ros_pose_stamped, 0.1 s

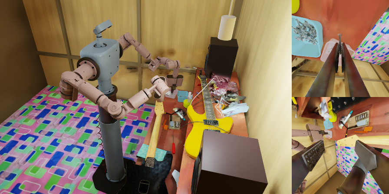R 473 -5 314, 1 67 -75, -1 -75 -67, 66. L 444 398 97, -13 20 -97, -91 -41 4, 4. Camera 781 -1244 1170, -28 78 -56, 94 34 0
right_pose: {position: {x: 0.4729, y: -0.0048, z: 0.3143}, orientation: {x: -0.934, y: 0.005, z: -0.004, w: 0.356}}
right_gripper: {position: 0.0656}
left_pose: {position: {x: 0.4443, y: 0.3977, z: 0.0967}, orientation: {x: -0.832, y: 0.542, z: 0.109, w: 0.048}}
left_gripper: {position: 0.0041}

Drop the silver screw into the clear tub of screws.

right_pose: {position: {x: 0.4729, y: -0.0048, z: 0.3142}, orientation: {x: -0.935, y: 0.004, z: -0.004, w: 0.356}}
right_gripper: {position: 0.0658}
left_pose: {position: {x: 0.4210, y: 0.4782, z: 0.0977}, orientation: {x: -0.845, y: 0.490, z: 0.183, w: 0.112}}
left_gripper: {position: 0.0000}
